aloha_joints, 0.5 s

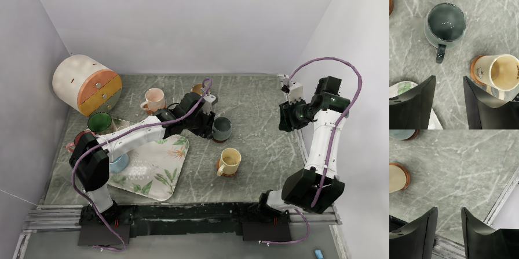R joints -23 80 87 -74 -26 -44, 276 -366 247, 50 26 -82, 45 -89 -1, 32. L joints -51 101 83 -23 2 -13, 294 -78 186, 45 -62 -64, -68 -71 20, 38. Camera -177 5 958, 51 -4 -86, -2 -100 4
[-0.895, 1.759, 1.455, -0.403, 0.028, -0.226, 0.41, -0.398, 1.394, 1.514, -1.292, -0.447, -0.773, 0.35]

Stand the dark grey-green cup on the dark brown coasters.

[-0.860, 1.451, 1.178, -0.360, -0.020, -0.152, 0.47, -0.398, 1.394, 1.514, -1.292, -0.447, -0.773, 0.35]
